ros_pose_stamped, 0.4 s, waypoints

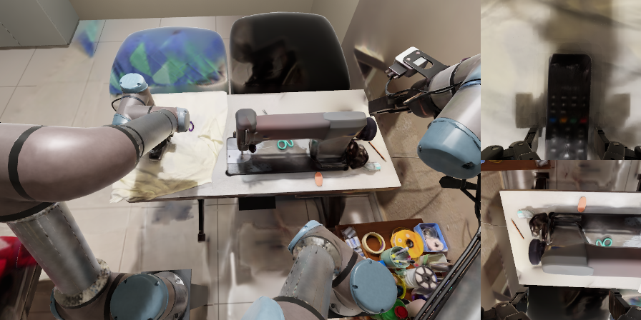R 371 -336 425, 49 -2 -87, 0 100 -2, 88. L 589 344 25, 0 0 -100, 15 99 0, 66. Camera 2 41 889, 48 -3 -88, -5 -100 0
right_pose: {position: {x: 0.3711, y: -0.3364, z: 0.4253}, orientation: {x: -0.003, y: 0.967, z: -0.010, w: 0.253}}
right_gripper: {position: 0.0876}
left_pose: {position: {x: 0.5890, y: 0.3441, z: 0.0250}, orientation: {x: 0.075, y: 0.997, z: 0.001, w: 0.001}}
left_gripper: {position: 0.0661}

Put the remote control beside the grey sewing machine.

left_pose: {position: {x: 0.5871, y: 0.3445, z: 0.0181}, orientation: {x: 0.075, y: 0.997, z: 0.001, w: -0.001}}
left_gripper: {position: 0.0662}
